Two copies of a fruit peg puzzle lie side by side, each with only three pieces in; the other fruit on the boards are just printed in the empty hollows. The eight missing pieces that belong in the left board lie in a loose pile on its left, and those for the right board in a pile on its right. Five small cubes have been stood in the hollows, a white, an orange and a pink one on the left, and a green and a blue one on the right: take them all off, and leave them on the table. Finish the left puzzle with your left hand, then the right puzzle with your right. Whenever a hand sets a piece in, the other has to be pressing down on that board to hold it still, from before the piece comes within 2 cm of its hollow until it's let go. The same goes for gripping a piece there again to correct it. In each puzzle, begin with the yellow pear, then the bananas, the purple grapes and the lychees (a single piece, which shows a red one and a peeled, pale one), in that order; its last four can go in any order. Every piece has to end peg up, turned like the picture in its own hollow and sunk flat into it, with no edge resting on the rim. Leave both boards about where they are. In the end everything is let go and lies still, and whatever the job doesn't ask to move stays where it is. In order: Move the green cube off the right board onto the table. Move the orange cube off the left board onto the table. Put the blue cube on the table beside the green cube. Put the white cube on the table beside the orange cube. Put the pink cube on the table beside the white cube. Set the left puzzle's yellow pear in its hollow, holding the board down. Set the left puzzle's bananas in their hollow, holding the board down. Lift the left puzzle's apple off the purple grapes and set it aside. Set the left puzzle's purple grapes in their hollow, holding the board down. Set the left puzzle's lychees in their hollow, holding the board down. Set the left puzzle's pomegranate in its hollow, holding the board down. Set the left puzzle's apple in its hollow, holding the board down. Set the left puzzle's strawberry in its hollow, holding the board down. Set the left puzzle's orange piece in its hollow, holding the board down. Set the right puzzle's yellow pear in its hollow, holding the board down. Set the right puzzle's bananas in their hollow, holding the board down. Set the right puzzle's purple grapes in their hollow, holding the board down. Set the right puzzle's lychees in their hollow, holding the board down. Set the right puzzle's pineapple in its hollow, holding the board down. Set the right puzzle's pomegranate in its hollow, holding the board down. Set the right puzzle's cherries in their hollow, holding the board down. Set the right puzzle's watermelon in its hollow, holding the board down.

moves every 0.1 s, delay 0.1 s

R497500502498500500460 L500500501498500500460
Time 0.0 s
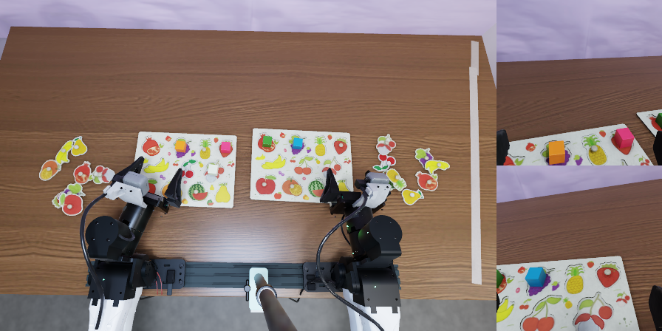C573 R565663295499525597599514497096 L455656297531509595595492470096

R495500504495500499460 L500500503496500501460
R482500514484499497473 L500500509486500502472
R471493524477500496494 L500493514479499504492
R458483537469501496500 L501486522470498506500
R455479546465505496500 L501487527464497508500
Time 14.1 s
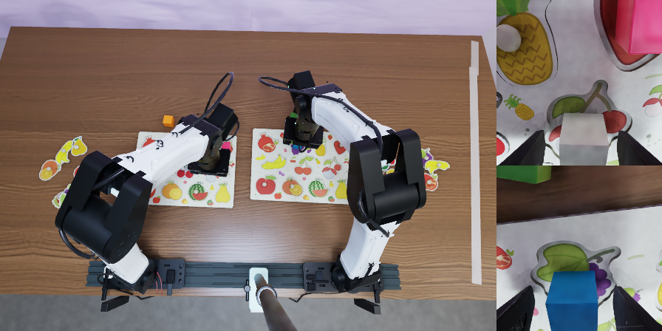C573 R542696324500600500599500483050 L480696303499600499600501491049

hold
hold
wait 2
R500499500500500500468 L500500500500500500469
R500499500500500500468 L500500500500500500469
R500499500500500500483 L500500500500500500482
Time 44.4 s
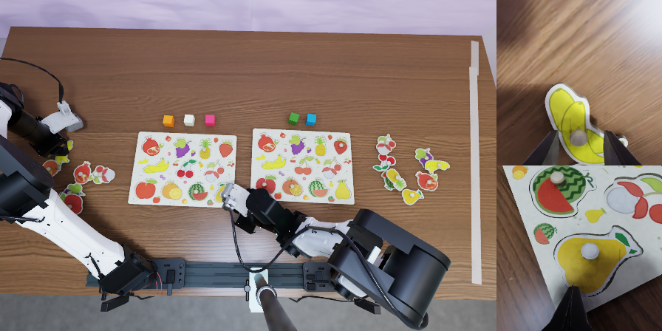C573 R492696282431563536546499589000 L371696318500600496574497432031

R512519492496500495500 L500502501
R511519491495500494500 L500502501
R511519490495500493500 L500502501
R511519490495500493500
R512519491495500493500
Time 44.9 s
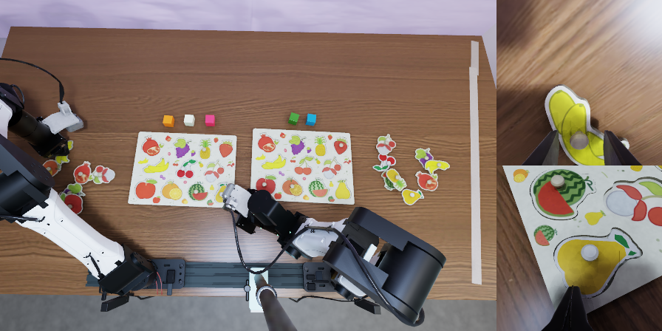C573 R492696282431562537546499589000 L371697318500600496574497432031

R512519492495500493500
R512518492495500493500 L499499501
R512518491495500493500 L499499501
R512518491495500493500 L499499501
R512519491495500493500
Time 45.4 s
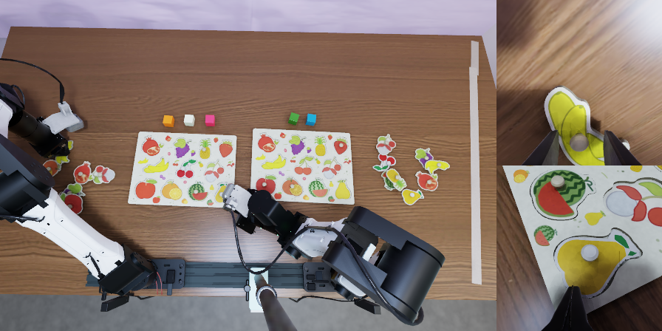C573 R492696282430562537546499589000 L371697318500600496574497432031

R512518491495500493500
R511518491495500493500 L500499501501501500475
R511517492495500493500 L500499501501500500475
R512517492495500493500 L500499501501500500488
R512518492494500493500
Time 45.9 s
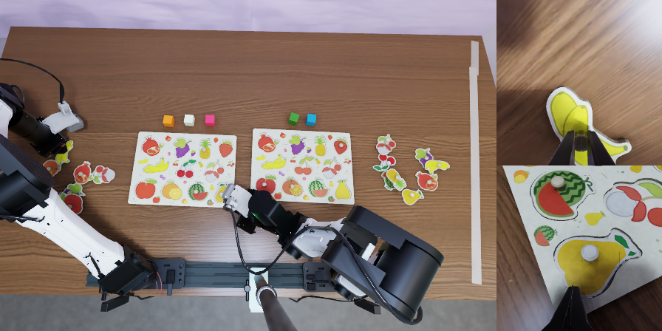C573 R492696282430561537546499589000 L371697318500600496574497432011

R511518492495500493500
R511517491495500493500
R511517491494500493500 L500493500500500500504
R511517491494500493500 L500486499
R511517492495500493500 L501470499
R510516491495500493500 L501455499
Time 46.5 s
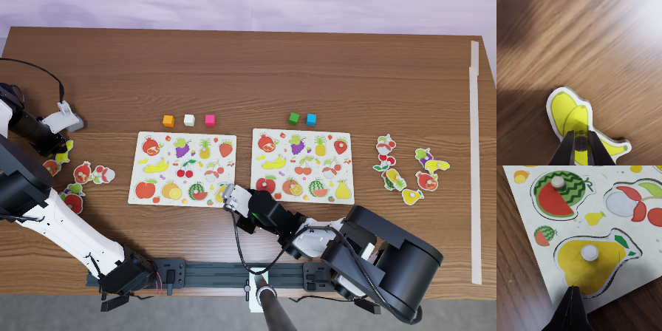C573 R492696282430561537546499589000 L371696318500600496574497432011

R511516492495500493500 L510457497501490501500
R511516492495500493500 L520464494501481501500
R511516492495500493500 L542475488500461501500
R511516492495500493500 L559484487500445500500
R511516492495500493500 L571490488502432501500
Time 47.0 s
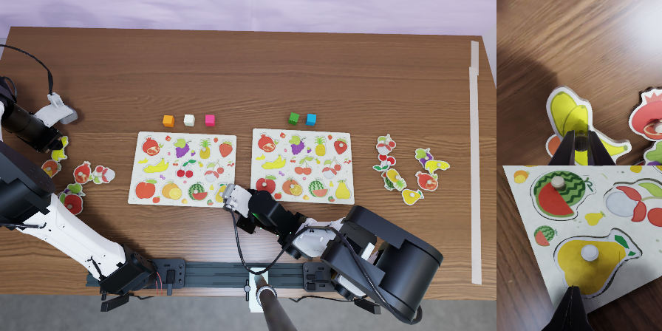C573 R492696282430561537546499589000 L377687316501600496586497449011

R511516492495500493500 L571490492504423503500
R511516492495500493500 L568489494505418505500
R511516492495500493500 L566490496506415505500
R511516492495500493500 L568492495506414504500
R511516492495500493500 L572493493505413503500
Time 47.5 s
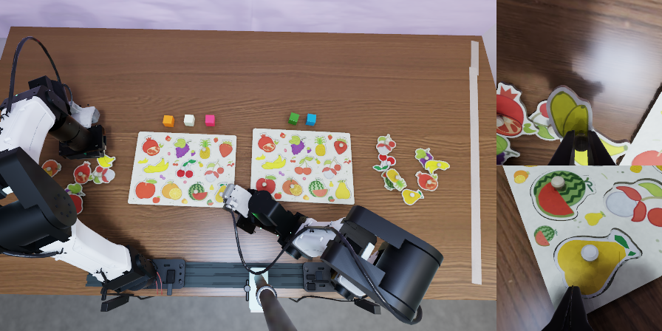C573 R492696282430561537546499589000 L407685310502600496596499527011

R511516492495500493500 L573495492505414502500
R511516492495500493500 L573497491505415502500
R511516492495500493500 L560507492505427502500
R511516492495500493500 L548516493504437501500
R511516492495500493500 L526523497504454501500
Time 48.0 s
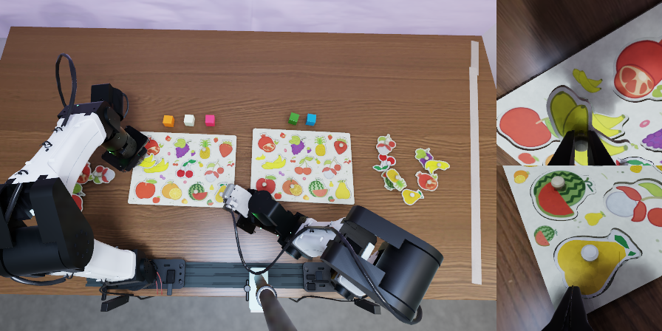C573 R492696282430561537546499589000 L434687307502600499549500587011

R511516492495500493500 L508525503504470502500
R511516492495500493500 L497518507504482503500
R511516492495500493500 L496513506503490503500
R511516492495500493500 L495508503502494503500
R511516492495500493500 L495504501501497503500
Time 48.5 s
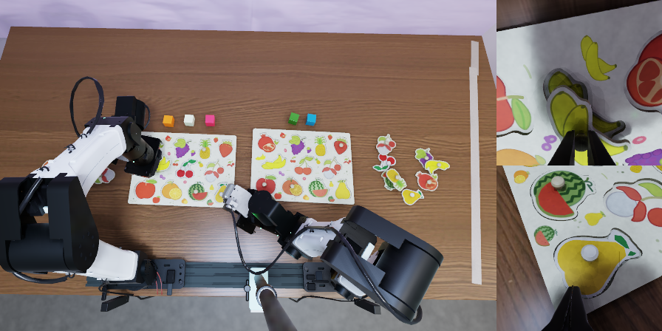C573 R492696282430561537546499589000 L440694307503600503520497598011

R511516492495500493500 L496503499500498503500
R511516492495500493500 L496503498499499503500
R511516492495500493500 L496503497499499503500
R511516492495500493500 L495503496499499503500
R511516492495500493500 L496502497499499503500
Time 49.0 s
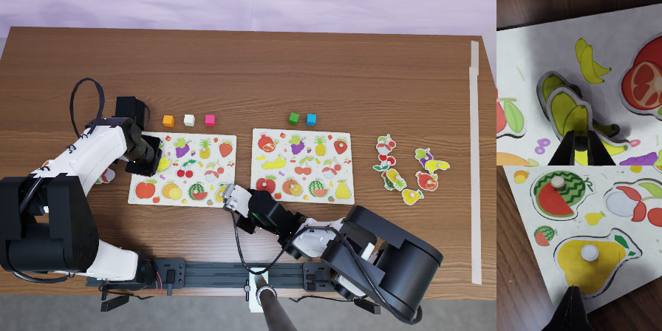C573 R492696282430561537546499589000 L439694307502600504518496598011

R511516492495500493500 L496501498
R511516492495500493500 L498500500
R511516492495500493500
R511516492495500493500
R511516492495500493500
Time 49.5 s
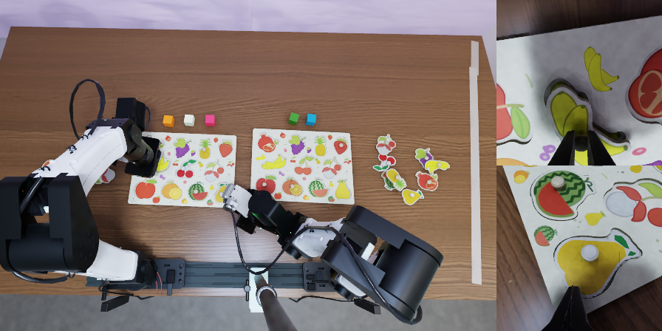C573 R492696282430561537546499589000 L438695306500600503517497598011

R511516492495500493500
R511516492495500493500
R511516492495500493500 L500500500
R511516492495500493500 L499501500
R511516492495500493500
R511516492495500493500
R511516492495500493500
R511516492495500493500
R511516492495500493500
R511516492495500493500
R511516492495500493500
R511516492495500493500
R511516492495500493500 L500502499498500500500
R511516492495500493500 L500504498
R511516492495500493500 L500504498497500500500
R511516492495500493500 L500503499
R511516492495500493500
R511516492495500493500
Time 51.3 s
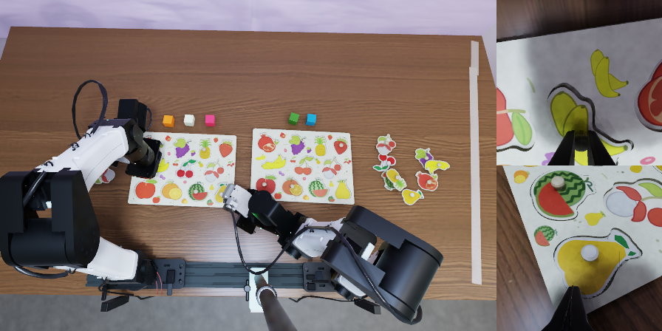C573 R492696282430561537546499589000 L438697306500600501517499599011

R511516492495500493500
R511516492495500493500
R511516492495500493500
R511516492495500493500
R511516492495500493500
R511516492495500493500
R511516492495500493500
R511516492495500493500
R511516492495500493500
R511516492495500493500 L500500500500500500514
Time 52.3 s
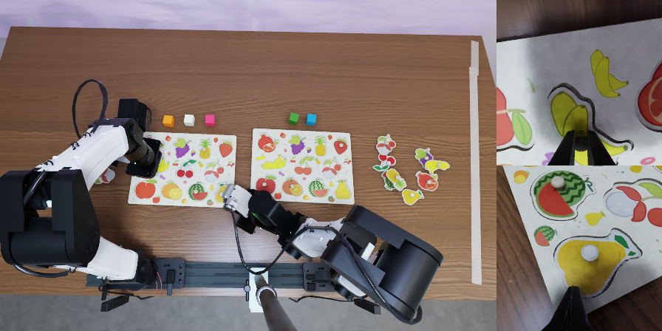C573 R492696282430561537546499589000 L438697306500600500517500599011

R511516492495500493500 L500500500500500500514
R511516492495500493500 L500500500500500500510
R511516492495500493500 L500497501
R511516492495500493500 L500497501
R511516492495500493500 L500497501
R511516492495500493500 L500492501
R511516492495500493500 L500486501
R511516492495500493500 L497470500501501500500
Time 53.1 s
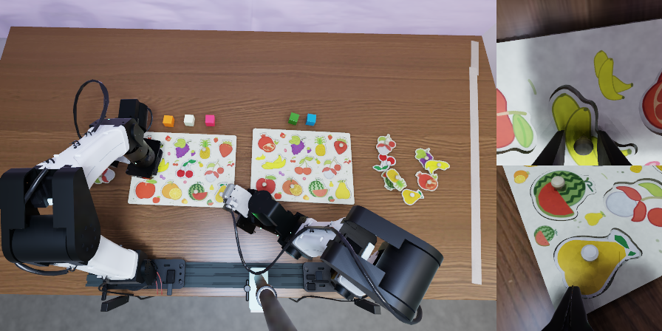C573 R492696282430561537546499589000 L438697305500600499517501599023

R511516492495500493500 L494455499502502500500
R511516492495500493500 L478457490504507501500
R511516492495500493500 L462469479504512501500
R511516492495500493500 L442486463502517503500
R511516492495500493500 L432497454502522504500
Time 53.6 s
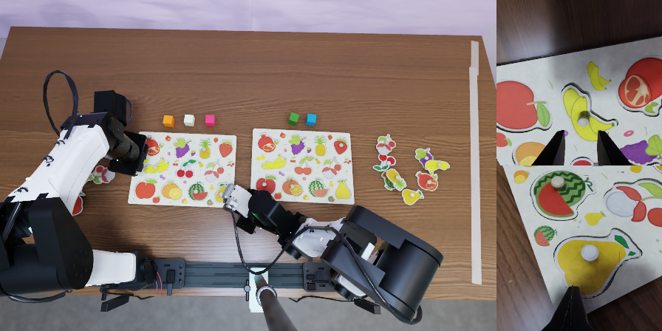C573 R492696282430561537546499589000 L430684304499600506521495598023

R511516492495500493500 L426500452504526506500
R511516492495500493500 L424498457506530507500
R511516492495500493500 L425497464508533508500
R511516492495500493500 L427498469509535508500
R511516492495500493500 L441500477509533507500
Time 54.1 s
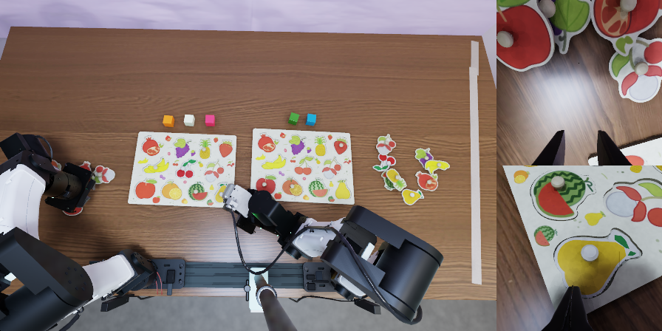C573 R492696282430561537546499589000 L396684281494600508541495591023

R511516492495500493500 L453500485508531506500
R511516492495500493500 L471503498507525505500
R511516492495500493500 L481502507507518504500
R511516492495500493500 L489501510507512504500
R511516492495500493500 L492501510506507503500
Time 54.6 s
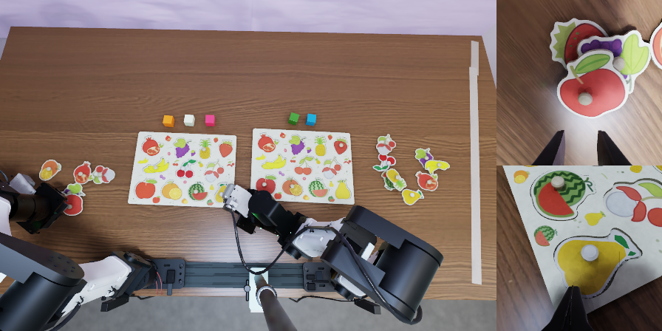C573 R492696282430561537546499589000 L385686275494599512561494579023

R511516492495500493500 L494500508505504502500
R511516492495500493500 L495500507505502501500
R511516492495500493500 L497501506504501500500
R511516492495500493500 L497500506504501500500
R511516492495500493500 L497500506504501500500
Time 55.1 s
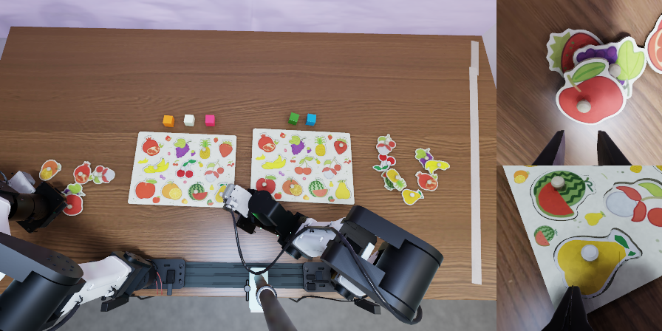C573 R492696282430561537546499589000 L384686275493599514564494577023

R511516492495500493500 L497500505504501501500
R511516492495500493500 L497500504
R511516492495500493500 L499500502
R511516492495500493500
R511516492495500493500 L502501499
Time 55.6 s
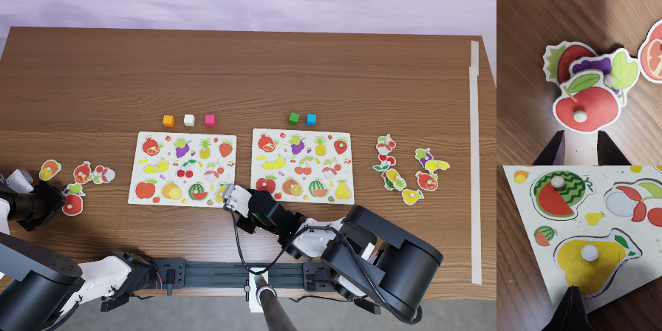C573 R492696282430561537546499589000 L383686277492598518565491576023

R511516492495500493500 L502501498
R511516492495500493500 L501501498
R511516492495500493500
R511516492495500493500
R511516492495500493500
R511516492495500493500 L501499499501498500500
R511516492495500493500 L501499499503497501500
R511516492495500493500 L502499498508494502500
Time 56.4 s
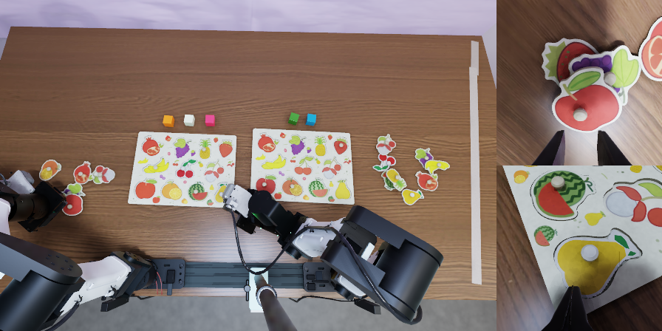C573 R492696282430561537546499589000 L384687277493598518564491576023

R511516492495500493500 L501498498513490503500
R511516493495500493500 L499499500513491504500
R511516492495500493500 L496500504511493503500
R511516492495500493500 L494500507508496503500
R510516492495500493500 L494499507505497502500
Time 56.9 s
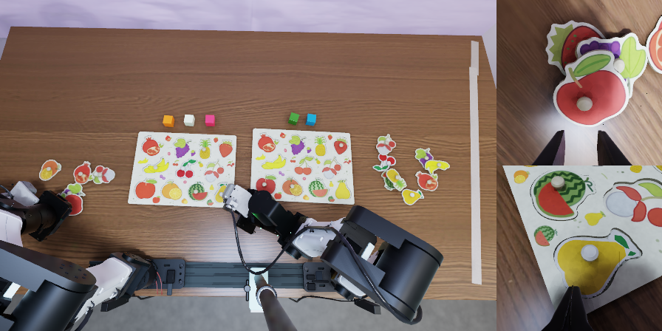C573 R492696282430561537546499589000 L386689274490596526558484580023

R511516492495500493500 L495498506504498502500
R511516492495500493500 L496497505503498502500
R511516492495500493500 L498498504
R511516492495500493500 L498498503
R511516492495500493500 L498497503
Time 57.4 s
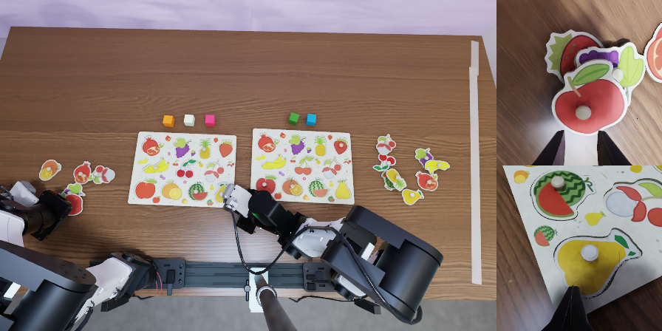C573 R492696282430561537546499589000 L385689275488595529558483580023

R511516492495500493500 L498497503
R511516492495500493500 L499497502
R511516492495500493500 L499498502
R511516492495500493500
R511516492495500493500
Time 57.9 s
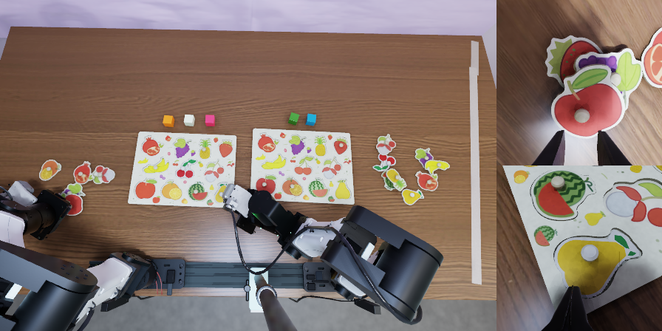C573 R492696282430561537546499589000 L384689275487595530557482581023

R511516492495500493500
R511516492495500493500 L500500502
R511516492495500493500 L499500503
R511516492495500493500 L498504505
R511516492495500493500 L498508507
R511516492495500493500 L498512506
R511516492495500493500 L500515503
R511516492495500493500 L501516501
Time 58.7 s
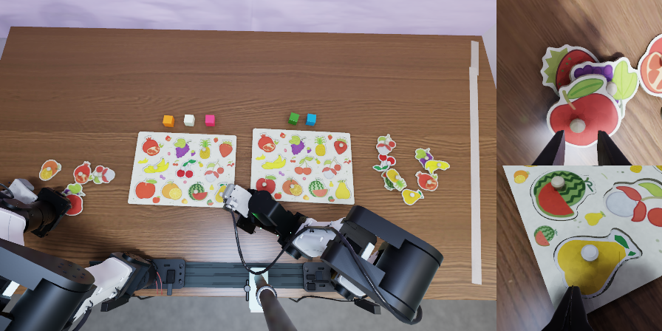C573 R492696282430561537546499589000 L383690277486594531557482580023

R511516492495500493500 L501516500
R511516492495500493500 L500513501
R511516492495500493500 L499511501
R511516492495500493500 L500508501
R511516492495500493500 L501507500
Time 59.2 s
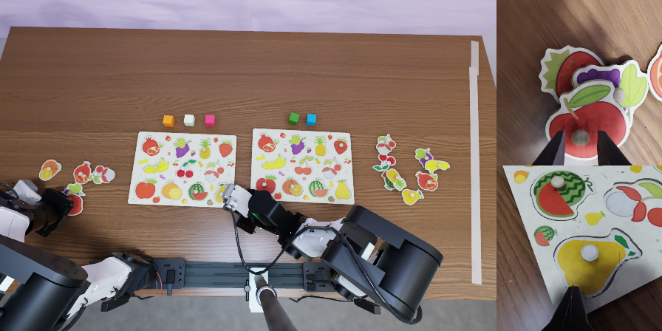C573 R492696282430561537546499589000 L383693278486594531556482581023

R511516492495500493500 L502506499
R511516492495500493500 L503507499498501498500
R511516492495500493500 L503507499498501498500
R511516492495500493500 L503506499
R511516492495500493500 L501503499
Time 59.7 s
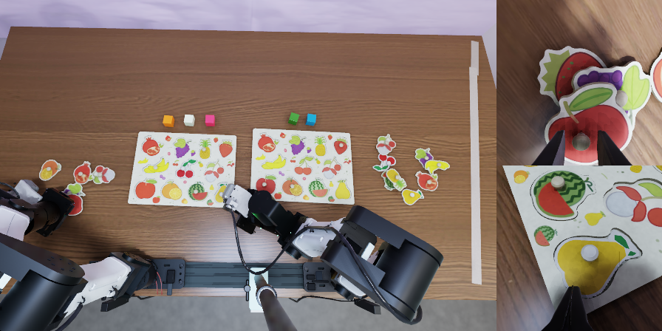C573 R492696282430561537546499589000 L383694278487594531556482581023

R511516492495500493500
R511516492495500493500
R511516492495500493500 L500501499499500500483
R511516492495500493500 L500500499499500500483
R511516492495500493500 L500500499499500500492
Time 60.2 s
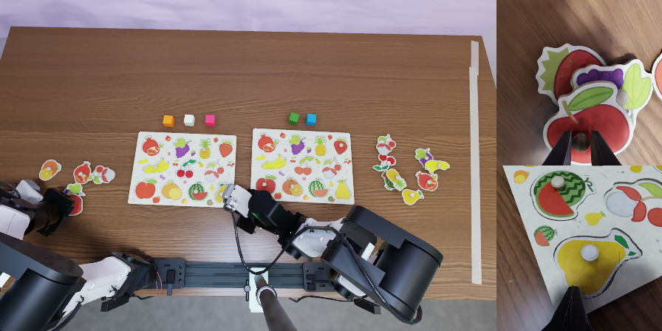C573 R492696282430561537546499589000 L383695278487594530556482581013

R511516492495500493500
R511516492495500493500
R511516492495500493500
R511516492495500493500 L500493499500500500504
R511516492495500493500 L500487500
R511516492495500493500 L500473500
R511516492495500493500 L497458500
R511516492495500493500 L484460497496499500500
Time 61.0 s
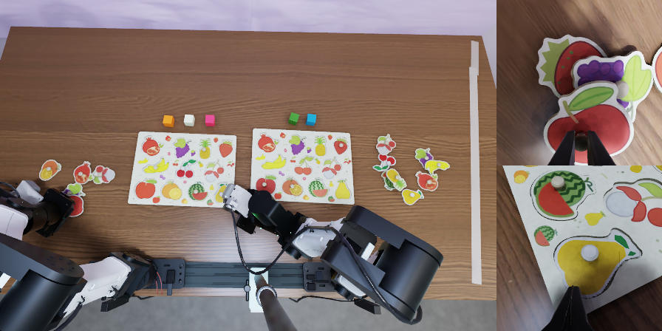C573 R492696282430561537546499589000 L384693277489595529556482581011

R511516492495500493500 L474471492492499497500
R511516492495500493500 L461492482483499492500
R511516492495500493500 L451506472476499488500
R511516492495500493500 L454518470476501489500
R511516492495500493500 L462524471479502491500
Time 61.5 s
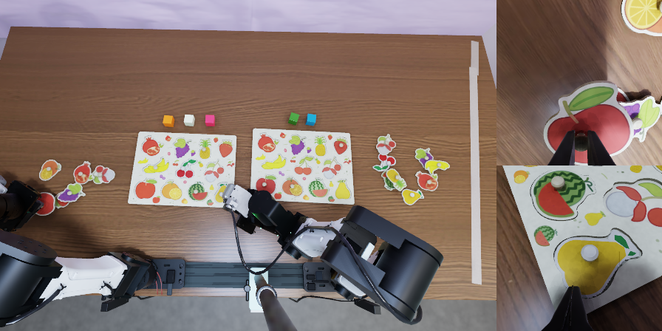C573 R492696282430561537546499589000 L368686276493599515554491583011

R511516492495500493500 L483527477486503493500
R511516492495500493500 L495528483491502495500
R511516492495500493500 L500518488495501498500
R511516492495500493500 L499511492
R511516492495500493500 L498505494
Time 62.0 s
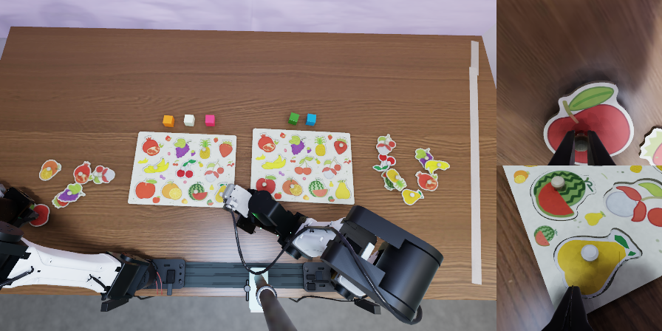C573 R492696282430561537546499589000 L361696271501600500556499583011

R511516492495500493500 L498502495
R511516492495500493500 L500501495500500499514
R511516492495500493500 L500501495500499499514
R511516492495500493500 L500501495500499499510
R511516492495500493500 L500501495
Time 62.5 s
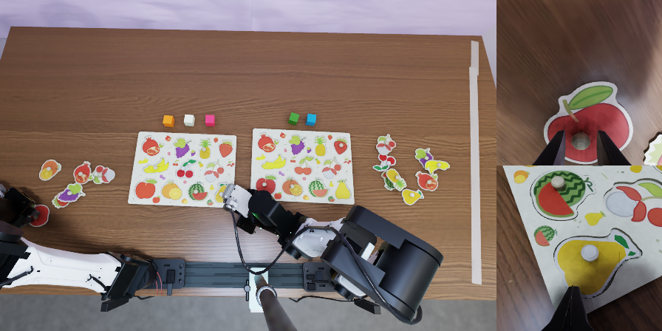C573 R492696282430561537546499589000 L360697271499600500556500583023

R511516492495500493500 L500501495
R511516492495500493500 L500501495
R511516492495500493500 L501495497
R511516492495500493500 L502490499
R511516492495500493500 L505474502499503499500
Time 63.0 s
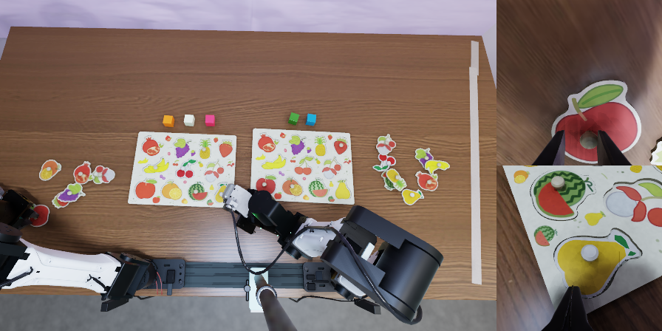C573 R492696282430561537546499589000 L360697269500600500555500583023

R511516492495500493500 L505458504499505501500
R511516492495500493500 L515455516498516505505
R511516492495500493500 L527459526496527509505
R511516492495500493500 L545473539492541511500
R511516492495500493500 L556487542488550511500
